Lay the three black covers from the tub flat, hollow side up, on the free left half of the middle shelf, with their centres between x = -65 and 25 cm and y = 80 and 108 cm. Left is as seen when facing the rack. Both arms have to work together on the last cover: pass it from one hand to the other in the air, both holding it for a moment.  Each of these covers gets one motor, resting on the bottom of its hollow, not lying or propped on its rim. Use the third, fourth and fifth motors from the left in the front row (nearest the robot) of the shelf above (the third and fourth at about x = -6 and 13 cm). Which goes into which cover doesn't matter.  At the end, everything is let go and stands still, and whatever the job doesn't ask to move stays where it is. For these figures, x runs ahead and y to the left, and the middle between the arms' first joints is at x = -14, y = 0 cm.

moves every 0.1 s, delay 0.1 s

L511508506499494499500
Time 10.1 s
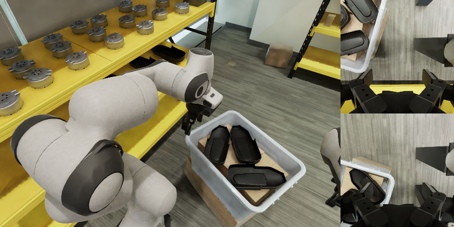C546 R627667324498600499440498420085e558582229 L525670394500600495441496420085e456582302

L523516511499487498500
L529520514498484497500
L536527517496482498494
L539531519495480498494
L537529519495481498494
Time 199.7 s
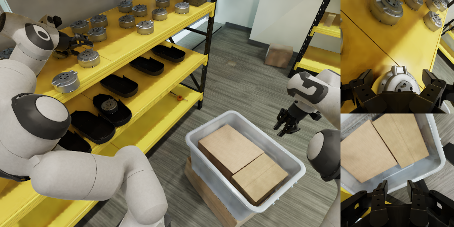C546 R629701416466594493508495400036e607605314 L407626474546563562584446493085e423595324

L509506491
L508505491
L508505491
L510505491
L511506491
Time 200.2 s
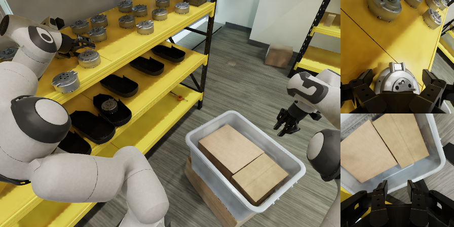C546 R629701416466594493508495400036e607605314 L409627473545564563584447493085e423594322

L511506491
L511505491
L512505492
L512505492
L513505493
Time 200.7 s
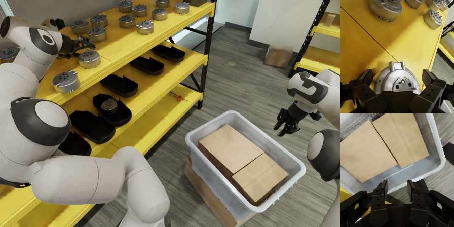C546 R629701416466594493508495400036e607605314 L409627472544563564585448494085e424594320

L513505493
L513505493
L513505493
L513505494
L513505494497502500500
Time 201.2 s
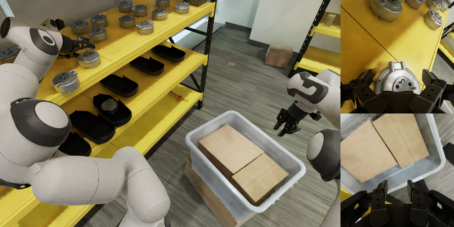C546 R629701416466594493508495400036e607605314 L409627472543563565585448494085e424594319

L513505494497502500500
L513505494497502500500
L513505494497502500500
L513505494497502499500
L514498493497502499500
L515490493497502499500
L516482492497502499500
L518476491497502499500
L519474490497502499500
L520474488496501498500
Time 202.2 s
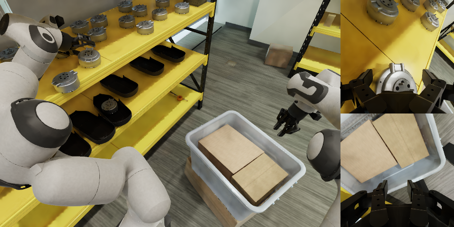C546 R629701416466594493508495400036e607605314 L410623471542563565586449493085e425593318

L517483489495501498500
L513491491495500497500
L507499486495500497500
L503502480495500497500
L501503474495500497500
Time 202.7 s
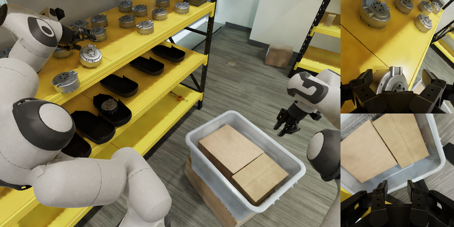C546 R629701416466594493508495400036e607605314 L413616469542563565586450492085e427592317

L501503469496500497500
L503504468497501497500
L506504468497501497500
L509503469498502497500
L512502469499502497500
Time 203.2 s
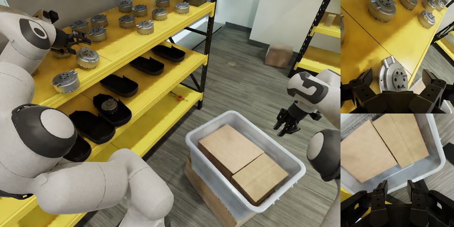C546 R629701416466594493508495400036e607605314 L410617461541566564587450496085e430591311

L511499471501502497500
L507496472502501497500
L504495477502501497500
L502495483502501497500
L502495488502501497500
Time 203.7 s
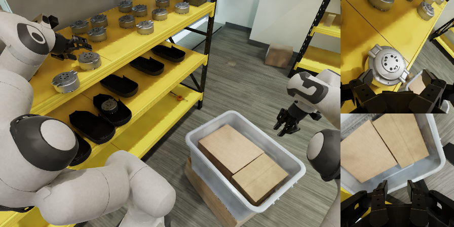C546 R629701416466594493508495400036e607605314 L412618453542566562586449496085e432592305

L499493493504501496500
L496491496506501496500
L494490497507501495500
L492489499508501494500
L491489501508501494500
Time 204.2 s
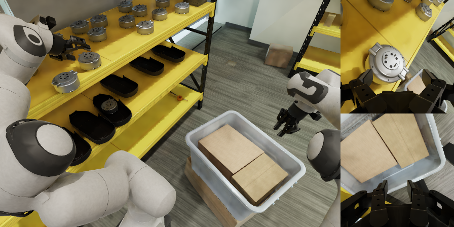C546 R629701416466594493508495400036e607605314 L411618452543565563585448495085e431593303

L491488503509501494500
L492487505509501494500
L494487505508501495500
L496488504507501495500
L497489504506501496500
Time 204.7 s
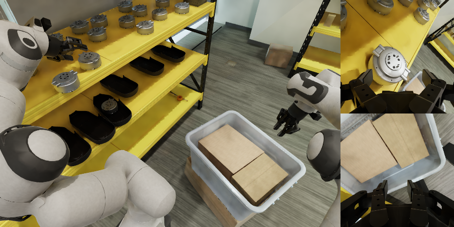C546 R629701416466594493508495400036e607605314 L409617452545561565584446492085e429596302

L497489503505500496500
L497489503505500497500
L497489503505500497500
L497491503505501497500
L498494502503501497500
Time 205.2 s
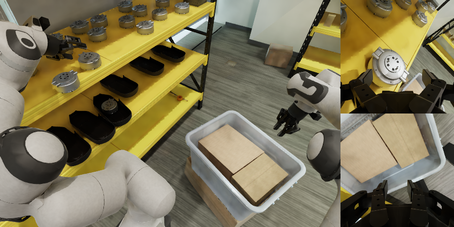C546 R629701416466594493508495400036e607605314 L408615452546558567583444491085e427597302

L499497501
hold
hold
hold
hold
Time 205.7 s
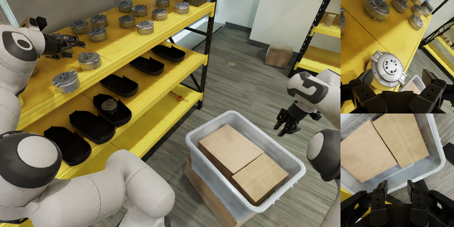C546 R629701416466594493508495400036e607605314 L408614453549555568581442489085e425599302

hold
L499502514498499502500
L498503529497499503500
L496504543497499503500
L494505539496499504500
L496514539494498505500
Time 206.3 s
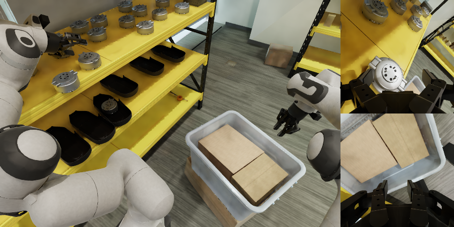C546 R629701416466594493508495400036e607605314 L409614459550555567581442487085e423598307

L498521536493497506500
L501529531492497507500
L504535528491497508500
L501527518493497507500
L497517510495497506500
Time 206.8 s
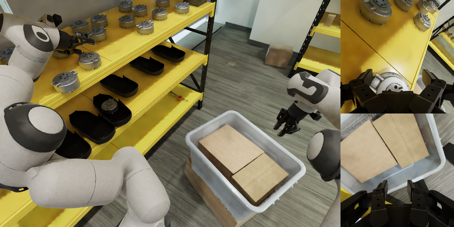C546 R629701416466594493508495400036e607605314 L413623472548561563583445490085e423596319

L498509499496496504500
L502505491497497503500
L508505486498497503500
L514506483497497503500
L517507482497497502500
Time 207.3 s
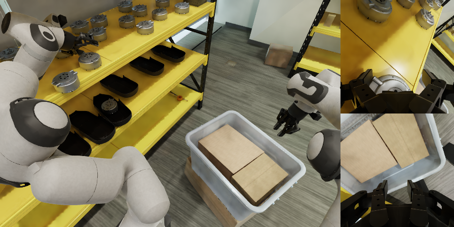C546 R629701416466594493508495400036e607605314 L414623472547562563584447490085e424594320

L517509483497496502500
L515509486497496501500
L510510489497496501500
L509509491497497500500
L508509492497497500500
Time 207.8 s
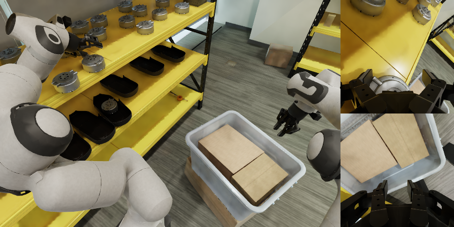C546 R629701416466594493508495400036e607605314 L419623467546563563585448490085e427593314

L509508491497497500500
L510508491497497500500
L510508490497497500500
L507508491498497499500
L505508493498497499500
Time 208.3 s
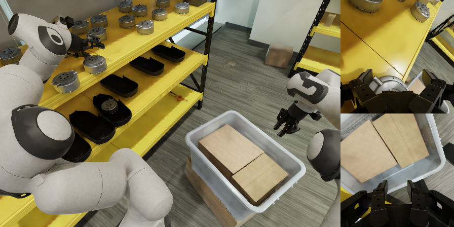C546 R629701416466594493508495400036e607605314 L422623466545564563585449491085e428592313

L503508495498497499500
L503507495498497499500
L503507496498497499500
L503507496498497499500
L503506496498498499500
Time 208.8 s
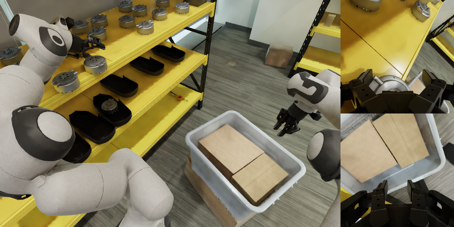C546 R629701416466594493508495400036e607605314 L422624465544564563585448492085e429592312

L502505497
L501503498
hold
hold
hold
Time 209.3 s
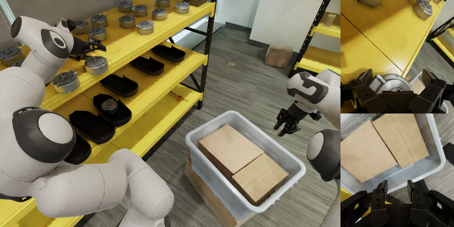C546 R629701416466594493508495400036e607605314 L423626464544564562585448494085e430592310

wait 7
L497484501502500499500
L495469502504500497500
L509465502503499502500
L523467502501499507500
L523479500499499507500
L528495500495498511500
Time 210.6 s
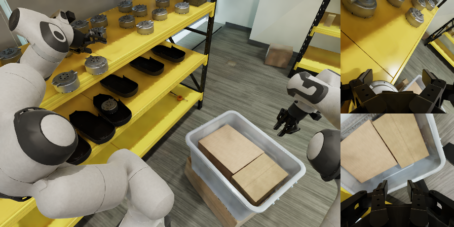C546 R629701416466594493508495400036e607605314 L427615465544562565585448492085e432591310

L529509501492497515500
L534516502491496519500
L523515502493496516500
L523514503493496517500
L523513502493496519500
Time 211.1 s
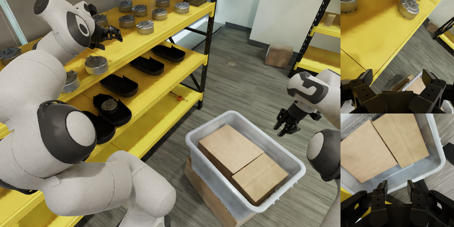C546 R629701416466594493508495400036e607605314 L442615465535571561591459496085e441585310

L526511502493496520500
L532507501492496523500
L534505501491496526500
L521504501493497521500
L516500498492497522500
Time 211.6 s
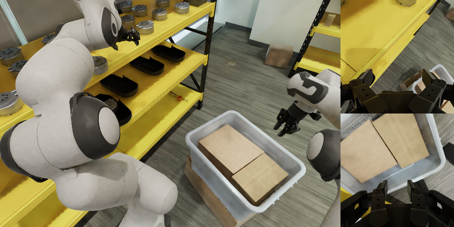C546 R629701416466594493508495400036e607605314 L458617466516582555598480501085e452580312

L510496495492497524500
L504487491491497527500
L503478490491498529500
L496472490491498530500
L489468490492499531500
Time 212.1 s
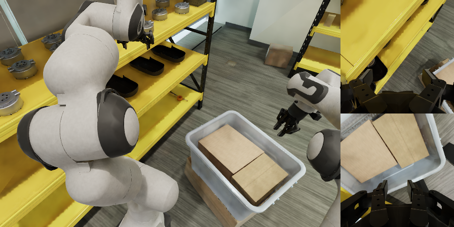C546 R629701416466594493508495400036e607605314 L466617462492588546600508502085e460577315

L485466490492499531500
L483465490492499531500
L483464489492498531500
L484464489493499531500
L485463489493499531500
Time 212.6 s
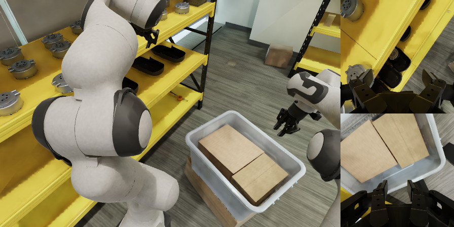C546 R629701416466594493508495400036e607605314 L466609457462585537591542498085e466576317

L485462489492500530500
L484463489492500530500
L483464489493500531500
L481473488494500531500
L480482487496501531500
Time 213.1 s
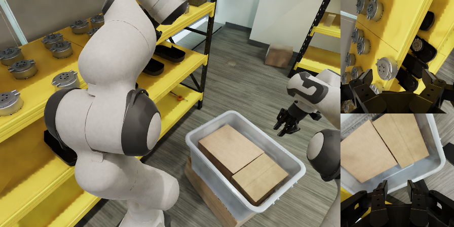C546 R629701416466594493508495400036e607605314 L464600452436570531571570492085e470575319

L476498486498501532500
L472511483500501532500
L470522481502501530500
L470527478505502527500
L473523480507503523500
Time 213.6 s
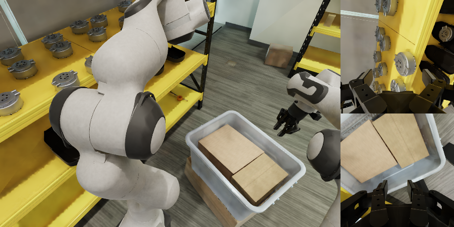C546 R629701416466594493508495400036e607605314 L458605449415544529542590487085e472575318

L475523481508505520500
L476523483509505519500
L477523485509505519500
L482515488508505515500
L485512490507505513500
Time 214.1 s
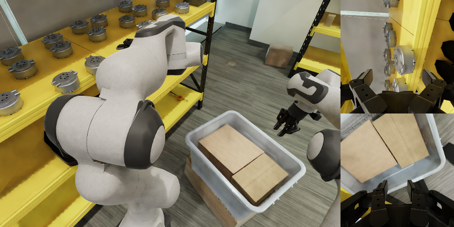C546 R629701416466594493508495400036e607605314 L450621445408522533521597492085e472576314

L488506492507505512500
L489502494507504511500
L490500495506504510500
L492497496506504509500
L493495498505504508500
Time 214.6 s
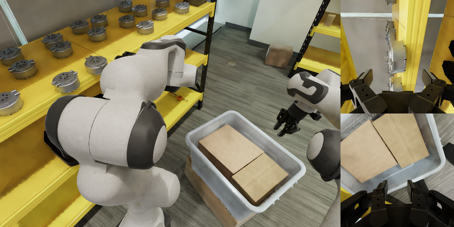C546 R629701416466594493508495400036e607605314 L446629442407511536510599494085e473576313

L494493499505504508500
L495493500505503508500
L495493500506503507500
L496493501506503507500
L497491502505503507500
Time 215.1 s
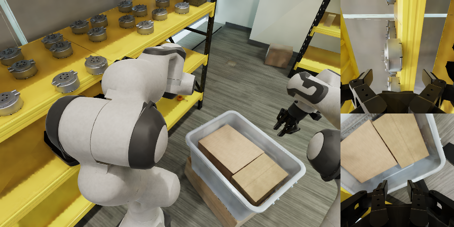C546 R629701416466594493508495400036e607605314 L444633440407506537505600496085e473576313

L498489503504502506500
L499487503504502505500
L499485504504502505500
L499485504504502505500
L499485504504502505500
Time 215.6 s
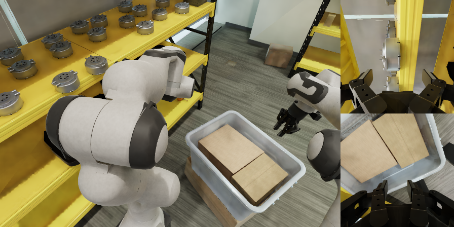C546 R629701416466594493508495400036e607605314 L444633440408505538503600496085e473576313

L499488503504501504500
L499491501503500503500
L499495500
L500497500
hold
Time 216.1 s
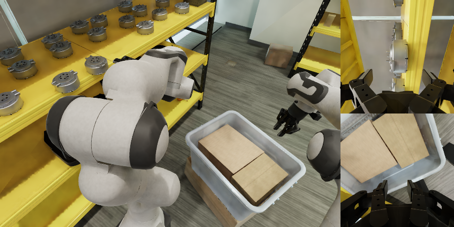C546 R629701416466594493508495400036e607605314 L444630441408499539499600500085e473576313

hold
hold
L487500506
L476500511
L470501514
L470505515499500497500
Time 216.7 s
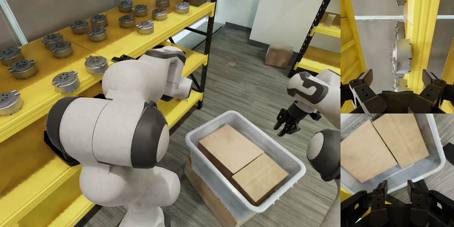C546 R629701416466594493508495400036e607605314 L440629442408497539497600501085e473576313

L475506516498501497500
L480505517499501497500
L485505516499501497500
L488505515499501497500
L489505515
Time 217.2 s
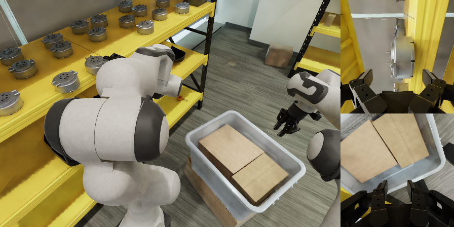C546 R629701416466594493508495400036e607605314 L432629444408498538498600501085e473576314

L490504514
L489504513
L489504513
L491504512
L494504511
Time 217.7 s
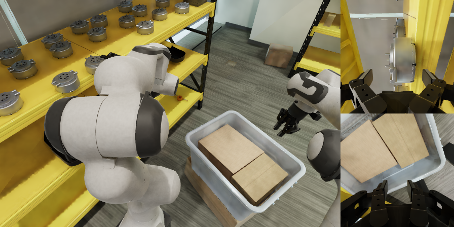C546 R629701416466594493508495400036e607605314 L428629446408498538498600500085e473575315

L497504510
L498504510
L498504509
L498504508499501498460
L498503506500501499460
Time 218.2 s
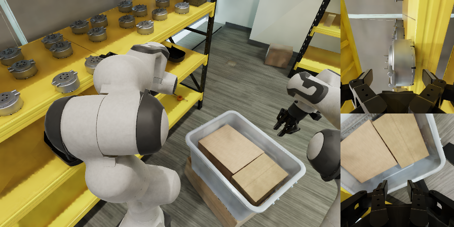C546 R629701416466594493508495400036e607605314 L428629447408499539499600500084e473575316

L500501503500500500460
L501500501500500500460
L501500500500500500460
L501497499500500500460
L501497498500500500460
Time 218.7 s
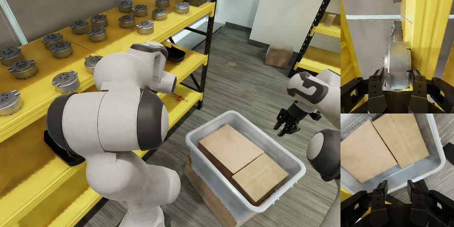C546 R629701416466594493508495400036e607605314 L427631449408500540500600500042e473575318

L501497498500500500460
L501497498
L501497498
L501497498
L501497498
L501498498
L501498498
L501498498
L501498498
L501498498
L501498498
L500498498
L499498497
L499498497
L499498497
L499498498
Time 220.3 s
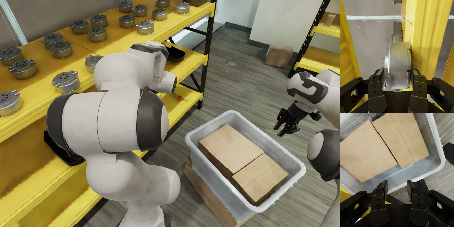C546 R629701416466594493508495400036e607605314 L428630449408500540500600500042e473575318

L499499498
L499500498
hold
hold
hold
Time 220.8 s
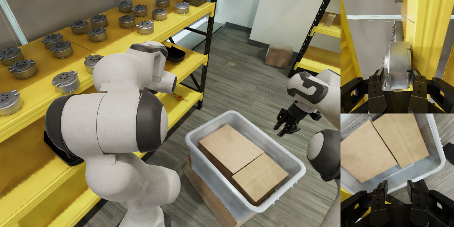C546 R629701416466594493508495400036e607605314 L427630448408500540500600500042e473575317

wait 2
L510495496
L520490492
L533489486
L543490482
L548493478
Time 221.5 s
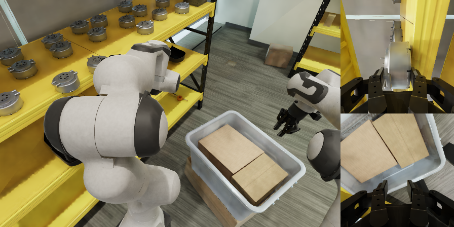C546 R629701416466594493508495400036e607605314 L432629447408502539502600499042e472576315

L537496482
L533507485
L530517488500500500490
L532525489499499499490
L526534496500500498490
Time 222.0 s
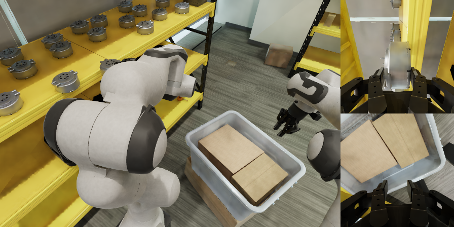C546 R629701416466594493508495400036e607605314 L446631440409504540503600497042e473576312

L519541504500500497490
L511548511500500497490
L506541512
L505545516500499497490
L504547517500499496490
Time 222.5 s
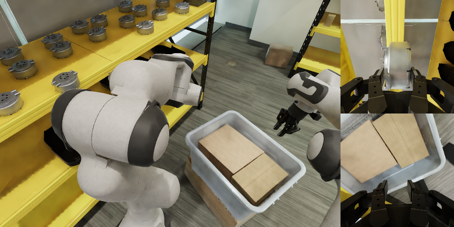C546 R629701416466594493508495400036e607605314 L452644439409509541507600494042e474575318

L504552519500500494490
L502542517500499495490
L497543517500499495490
L493544517500499494490
L490549518499500493490
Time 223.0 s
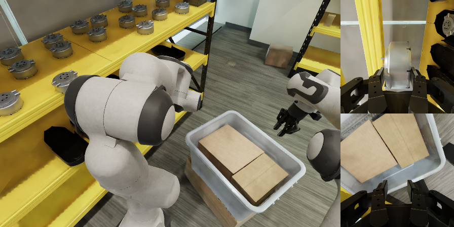C546 R629701416466594493508495400036e607605314 L453658441410515542512599492042e477574326

L490540517500500495490
L484539516500500496490
L478538516500501496490
L473542516500502495490
L476535514501501496490
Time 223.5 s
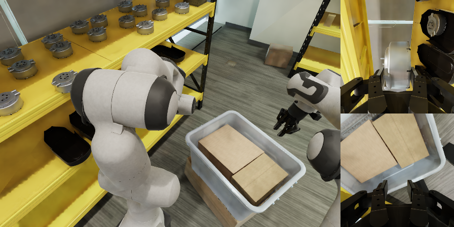C546 R629701416466594493508495400036e607605314 L449672443412524541521597488042e478574334

L471533510500501496490
L468533508500501496490
L463534507500502495490
L468528505501501497490
L465528502500501496490
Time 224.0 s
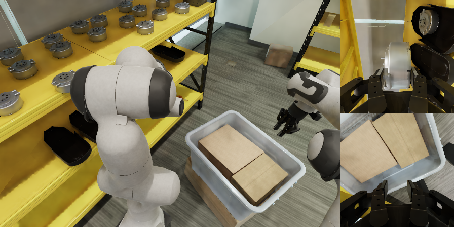C546 R629701416466594493508495400036e607605314 L438682444414531541527595485042e477575339

L463528501500502496490
L459529501500502495490
L465525500500501496490
L463526499500501496490
L462527500500501496490
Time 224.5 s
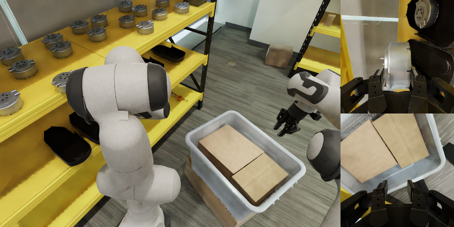C546 R629701416466594493508495400036e607605314 L425689443416537540532593482042e474575342

L460529501500502495490
L465526501500501495490
L466524503500501496490
L471522505500501496490
L474520507500501497490
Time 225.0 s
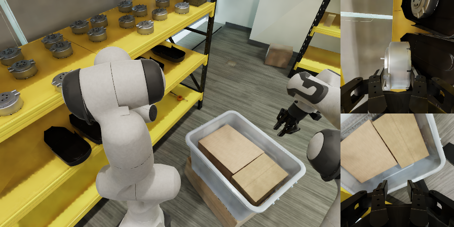C546 R629701416466594493508495400036e607605314 L414695440419542541536591479042e471576344

L476520507500501497490
L479518507
L481517506
L483516506501500498490
L484516506501500497490
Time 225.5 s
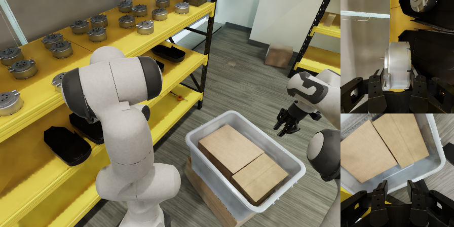C546 R629701416466594493508495400036e607605314 L408698440420544540538590478042e470577348

L484515506501500497490
L483515505
L485514505
L488513505
L491512505
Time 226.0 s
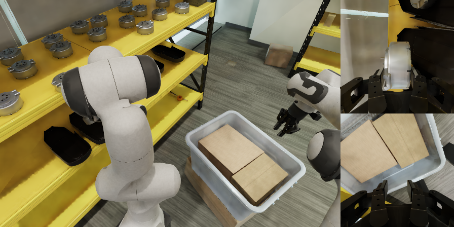C546 R629701416466594493508495400036e607605314 L405700440420546540540589477042e469577350

L493511506
L493510505
L493510504
L495508503
L497505502
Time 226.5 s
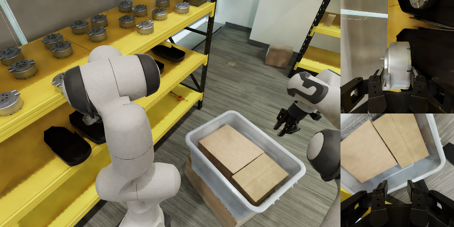C546 R629701416466594493508495400036e607605314 L403702441421546541540589478042e469578352

hold
L501498501
L502496499
L502496499
L502496498
